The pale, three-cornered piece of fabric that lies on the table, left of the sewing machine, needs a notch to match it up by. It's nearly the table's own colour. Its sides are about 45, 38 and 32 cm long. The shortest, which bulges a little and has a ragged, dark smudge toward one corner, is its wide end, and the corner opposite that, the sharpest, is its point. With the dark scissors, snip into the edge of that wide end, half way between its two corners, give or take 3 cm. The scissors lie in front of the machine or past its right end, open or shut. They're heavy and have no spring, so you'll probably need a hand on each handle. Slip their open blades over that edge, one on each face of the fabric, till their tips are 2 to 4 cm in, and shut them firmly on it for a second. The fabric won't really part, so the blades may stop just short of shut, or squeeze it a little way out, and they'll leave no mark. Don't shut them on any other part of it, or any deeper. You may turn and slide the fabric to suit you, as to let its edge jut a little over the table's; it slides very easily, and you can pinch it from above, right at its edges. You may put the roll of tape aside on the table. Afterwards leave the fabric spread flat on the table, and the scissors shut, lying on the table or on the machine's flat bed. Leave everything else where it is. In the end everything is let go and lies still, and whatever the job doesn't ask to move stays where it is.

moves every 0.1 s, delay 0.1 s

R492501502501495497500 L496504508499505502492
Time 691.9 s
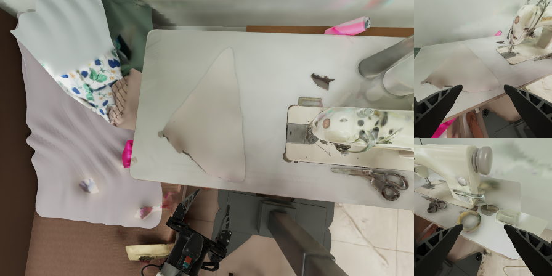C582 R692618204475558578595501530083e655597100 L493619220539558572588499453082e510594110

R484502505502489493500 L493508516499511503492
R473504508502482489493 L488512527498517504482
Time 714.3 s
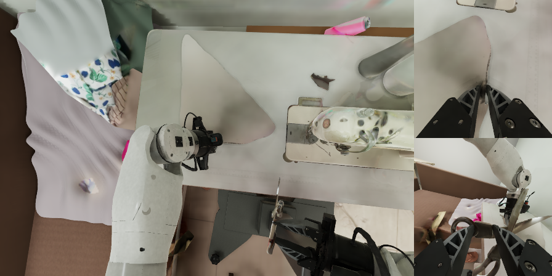C582 R530609205408534520509469595037e667593183 L495645259542590507512502401011e475552183

R527498492522492490490 L501502498499500500512
R525500495523492489490 L501502498
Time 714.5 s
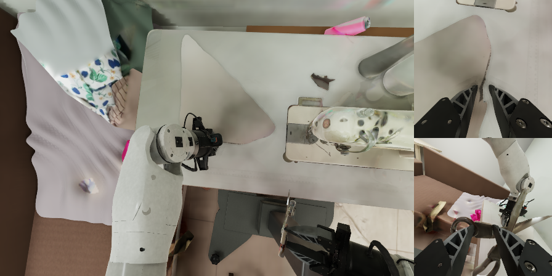C582 R537609203410539520498451587037e673588185 L495645259542590507512501401024e475552183

R522503499523492488490 L501502498
R519505501523493488490 L501502499
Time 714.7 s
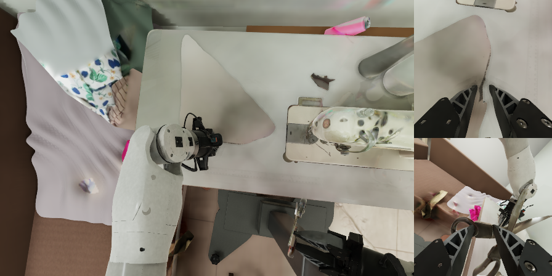C582 R542610202413544521488438578037e676583187 L495645259542591506512501401024e475552183

R517507505523494488490 L495489498
R515509505522493487490 L488476497
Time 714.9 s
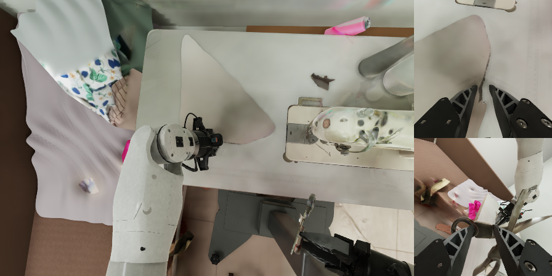C582 R545611203416548525479428566037e677578190 L495645258542591505512500401024e474552183

R513510509522494487490 L476462491501499500510
R511510511522494487490e495484513 L470455483501500499510
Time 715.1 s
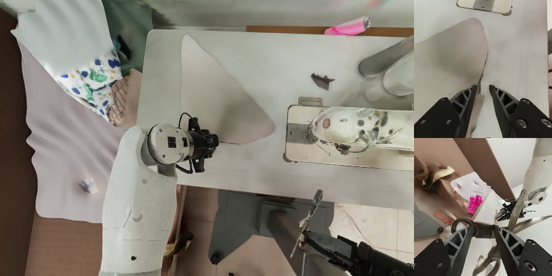C582 R548613204420552529468421553037e677574193 L490638256542591505512500401028e472549179

R509511511522494486490e491486514 L470460481501500500511
R508512511522495487490 L476469484502500500506
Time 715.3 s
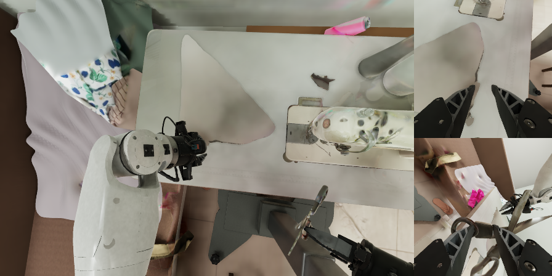C582 R550616206424556534457418539037e675570196 L483629252542590505513500401035e470547174

R507512512522495487490 L484478488501500500505
R509514513522495486490 L487484492
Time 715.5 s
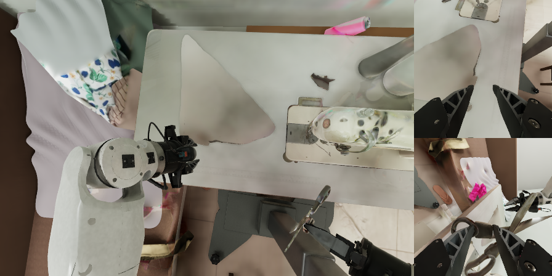C582 R552618208428557539448418525037e672566200 L479625249542590506513500401039e469546170

R508512514522494486490 L495491498
R509513514522494486490e481486513 L498496500
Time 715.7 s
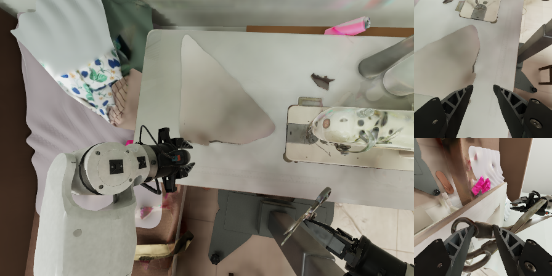C582 R554621211433559545439422510037e668562204 L478623248542590506513500401040e468545169

R507510513519495489490e485494508
R506510509514497491490
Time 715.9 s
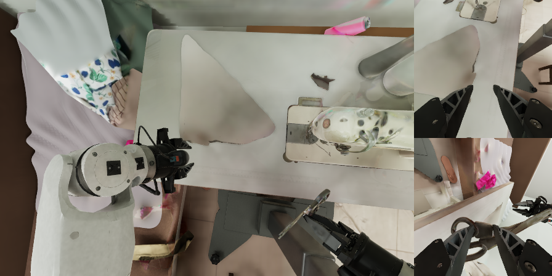C582 R555623213436558550431427497037e665560206 L478623248542590506513500401040e468545169

R504506507511498494490
R502503506508498496490e498506499
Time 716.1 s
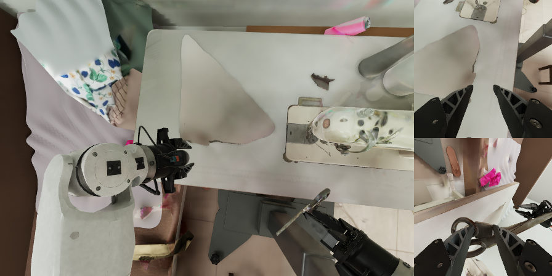C582 R556624214438558553429430492037e663559207 L478623248542590506513500401040e468545169

R509503505501501497490e513512492
R516504505495505497490
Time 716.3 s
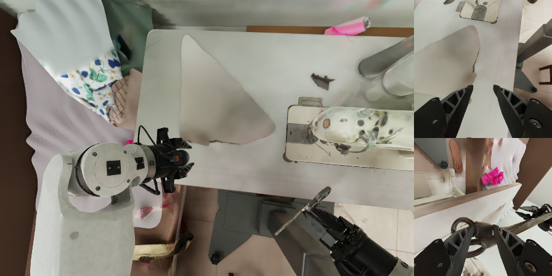C582 R558626215440558555426434489037e664560207 L478622248542590506513501401040e468545169

R525505505490508495490
R532505506488509493490e528502486
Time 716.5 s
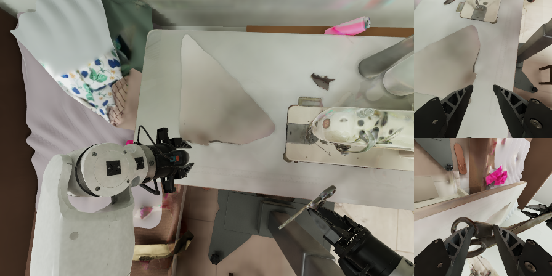C582 R563628215445565553423437498037e668561205 L478622249542590506513501401040e468545169

R539504509486511492490e533502482
R543506508484513492490
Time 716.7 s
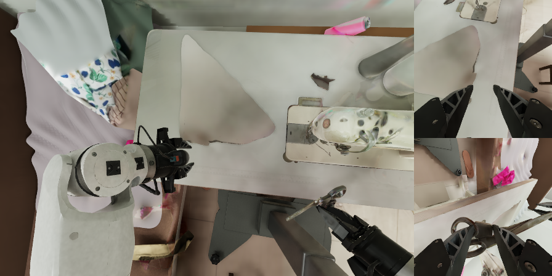C582 R571629216454574549419443510037e673560202 L478622249542590506513501401040e468545169

R543506509484513492490
R544507511484512491490
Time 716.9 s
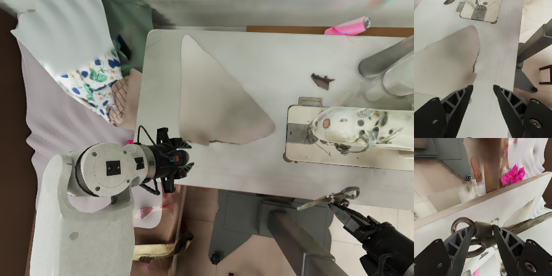C582 R578631217461581544417448521037e678560199 L478622249542590506513501401040e468545169

R544506512485512490490
R546507514485513490490
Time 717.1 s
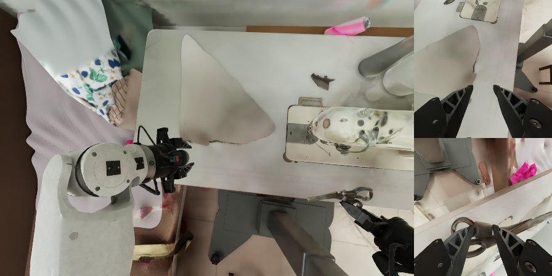C582 R590633217473590534416461537037e683557196 L478622249542590506513501401040e468545169

R545507513484513490490e515499487
R546507514485514490490e513501488
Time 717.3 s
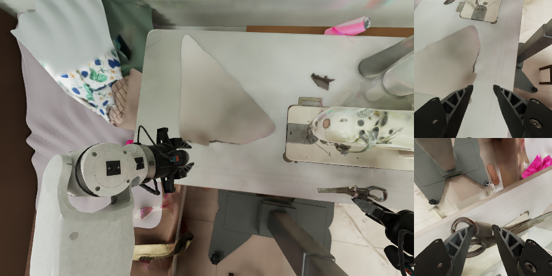C582 R597634218480594526416469546037e685556194 L478622249542590506513501401040e468545169

R545509512484514490490
R547510511484514490490
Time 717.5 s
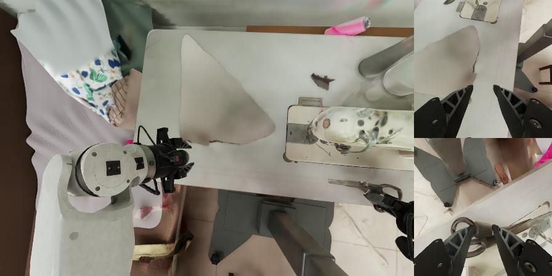C582 R608637219491599513420485558037e687556192 L478622249542590506513501401040e468545169

R536513512489511492490
R525518509493507495490
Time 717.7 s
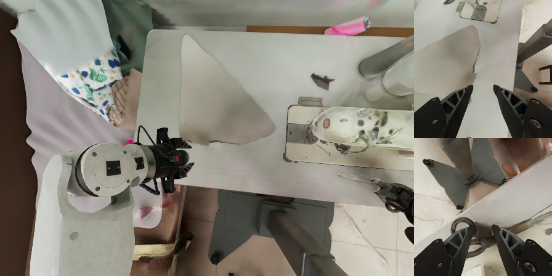C582 R616639222497600504425495566037e688556191 L478622249542590506513501401040e468545169

R511519503496503498490
R505518500
